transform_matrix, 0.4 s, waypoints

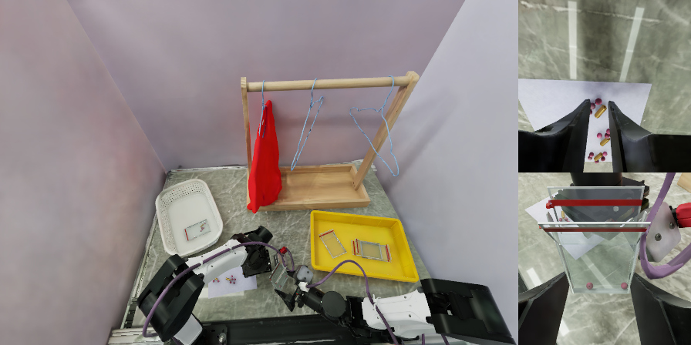R 136 10 109, 60 78 -19, 79 -61 1, 66. L 200 117 30, 2 -20 -98, -99 -12 1, 19. Camera -53 73 893, 66 -1 -75, -5 -100 -3
right matrix: 0.112 0.792 0.600 0.136 0.157 -0.611 0.776 0.010 0.981 0.007 -0.192 0.109; gripper: 0.066
left matrix: 0.117 -0.993 0.017 0.200 -0.972 -0.118 -0.204 0.117 0.205 0.007 -0.979 0.030; gripper: 0.019

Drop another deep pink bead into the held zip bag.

right matrix: 0.112 0.793 0.598 0.136 0.157 -0.609 0.778 0.010 0.981 0.007 -0.193 0.109; gripper: 0.054
left matrix: 0.053 -0.999 0.008 0.199 -0.978 -0.054 -0.200 0.118 0.200 0.003 -0.980 0.028
